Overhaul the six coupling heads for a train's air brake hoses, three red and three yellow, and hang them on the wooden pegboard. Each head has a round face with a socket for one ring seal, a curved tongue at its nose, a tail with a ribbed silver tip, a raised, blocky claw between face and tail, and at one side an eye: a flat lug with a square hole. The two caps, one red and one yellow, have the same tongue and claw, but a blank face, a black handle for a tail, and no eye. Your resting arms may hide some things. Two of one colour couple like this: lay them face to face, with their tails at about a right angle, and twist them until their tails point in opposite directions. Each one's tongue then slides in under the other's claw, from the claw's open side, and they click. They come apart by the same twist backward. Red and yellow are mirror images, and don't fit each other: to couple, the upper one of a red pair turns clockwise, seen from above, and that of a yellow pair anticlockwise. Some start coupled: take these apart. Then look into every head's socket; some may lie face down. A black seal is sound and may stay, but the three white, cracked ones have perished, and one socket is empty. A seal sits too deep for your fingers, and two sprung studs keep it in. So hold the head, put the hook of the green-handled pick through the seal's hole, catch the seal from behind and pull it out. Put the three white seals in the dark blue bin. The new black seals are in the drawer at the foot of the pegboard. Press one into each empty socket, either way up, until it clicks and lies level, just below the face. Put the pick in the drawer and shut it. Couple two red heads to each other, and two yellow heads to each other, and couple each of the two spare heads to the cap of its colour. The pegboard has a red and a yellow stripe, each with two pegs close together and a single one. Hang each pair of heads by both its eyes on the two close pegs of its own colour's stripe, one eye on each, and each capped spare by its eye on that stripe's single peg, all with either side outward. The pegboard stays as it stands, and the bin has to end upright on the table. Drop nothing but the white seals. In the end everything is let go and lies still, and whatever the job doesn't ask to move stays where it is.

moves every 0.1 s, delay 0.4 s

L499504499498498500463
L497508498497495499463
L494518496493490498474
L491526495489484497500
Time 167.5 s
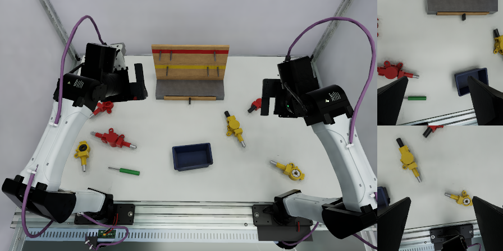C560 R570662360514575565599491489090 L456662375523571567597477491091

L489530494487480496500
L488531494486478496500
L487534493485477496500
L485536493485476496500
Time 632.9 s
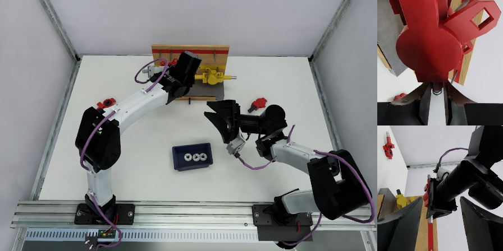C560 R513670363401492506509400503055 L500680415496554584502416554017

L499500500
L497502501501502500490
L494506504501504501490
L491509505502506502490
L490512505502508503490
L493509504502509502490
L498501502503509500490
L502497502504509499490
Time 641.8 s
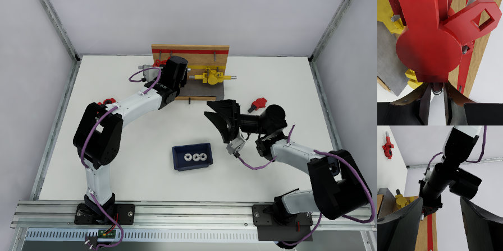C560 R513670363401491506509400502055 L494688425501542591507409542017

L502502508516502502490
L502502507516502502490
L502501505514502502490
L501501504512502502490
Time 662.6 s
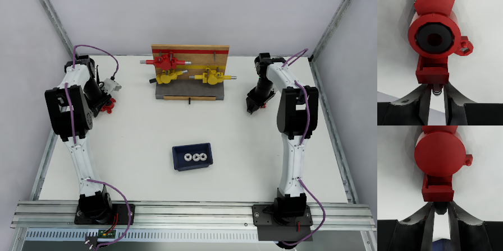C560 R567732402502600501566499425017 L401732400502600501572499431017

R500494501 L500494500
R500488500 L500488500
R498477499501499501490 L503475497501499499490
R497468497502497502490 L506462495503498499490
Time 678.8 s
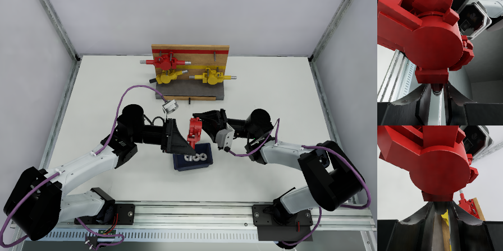C560 R503677360401490507512416552017 L504675331599508492504407464017

R501498500507500499490 L500497498492499501490
R500500499503500499490 L501499498495499501490
L501500499497499501490
hold
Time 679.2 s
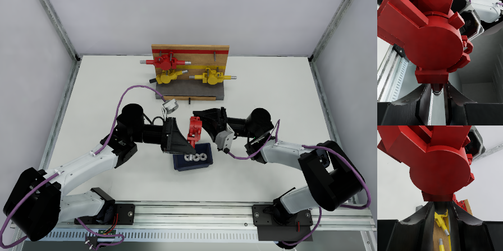C560 R503675361401489507513410542017 L504673330599507492505403475017

hold
hold
hold
hold
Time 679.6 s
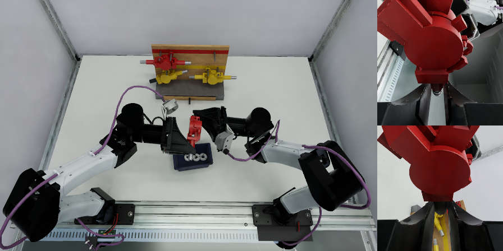C560 R503675361401489507512409539017 L504672330599508492506403478017

hold
hold
hold
R501498501505500500490 L500497499495500501490
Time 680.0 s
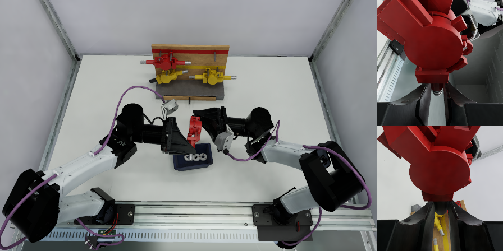C560 R503675361401490507512409539017 L504672330599508493506403478017

R501495502510501500490 L500495499490499501490
R501493502514501499490 L500492498485499501490
R501491502517501499490 L501490499483499501490
R501490502518501499490 L501489499483499501490
R501489502518501499490 L501489500482499501490
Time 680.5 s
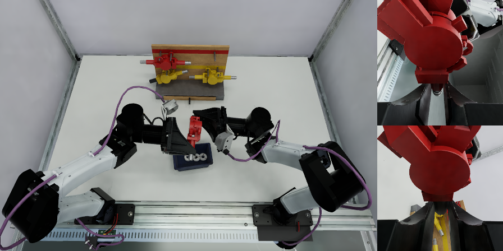C560 R503675361401490507512408537017 L504672330599508493507402482017

R500491501517501499490 L501491500483499501490
R500491500516501499490 L500492500484499502490
R500492500513500499490 L500493501487499501490
R500493500511500499490 L500495501490499501490
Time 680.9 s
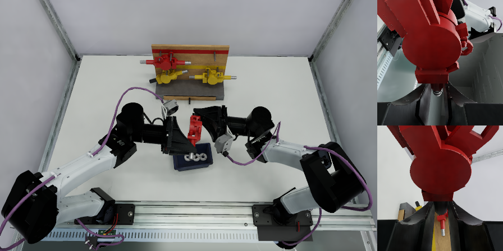C560 R504673362401490507512404525017 L504669330599508492508400494017

R500495500507500499490 L500497501494500500490
R499498500504500500490 L500498501496500500490
R499498500503500500490
R499497499
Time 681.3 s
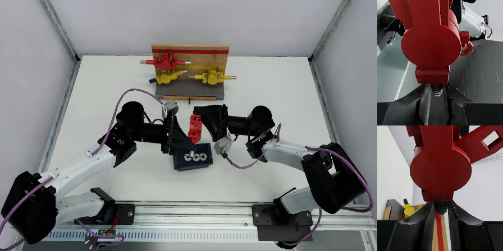C560 R504671362401490507511401510017 L505667329599509492509401510017

R500497500
R500497500
R500498500
hold
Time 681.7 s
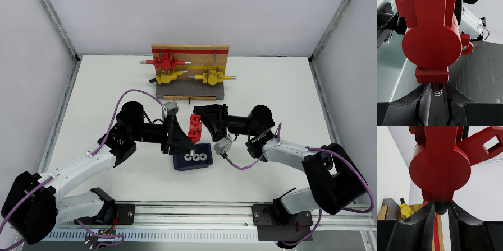C560 R504670362401490507510401509017 L505667329599509492510401512017

hold
L500500500500500500538
L500500500500500500538
L500500500500500500534
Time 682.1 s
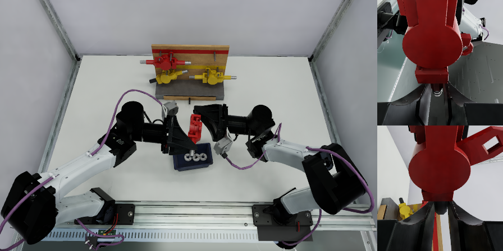C560 R504670363401490507510401508017 L505667330599509492510401513017

R500499503 L499503499
R501500504497502501490 L499505497
R501500504497502501490 L499505497
R501499504497502501490 L499505497
R501499504497502501490 L488504498
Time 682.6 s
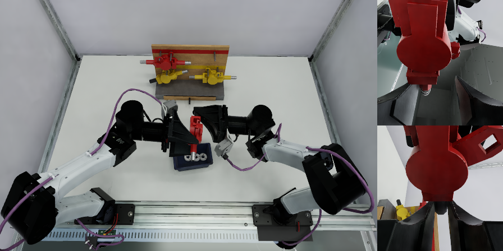C560 R504670361400491504509401504017 L505665331599508494509401514054

R501499504 L477503499
R507501507498505499490 L467502499
R514503510498507498490 L463504494499503501500
R526506515496512496490 L474507489497505502500
R536512519494516493490 L486511487496506503500
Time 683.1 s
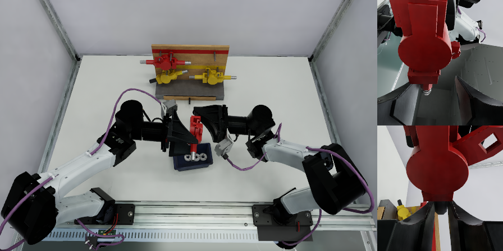C560 R504670361401491504510401506017 L503665332600508496508401513054

R534517518493515493490 L496512487495506503500
R535526518491516491490 L498512490495505503500
R535535519488517490490 L499510491496504502500
R532536517488515490490 L499509492496503502500
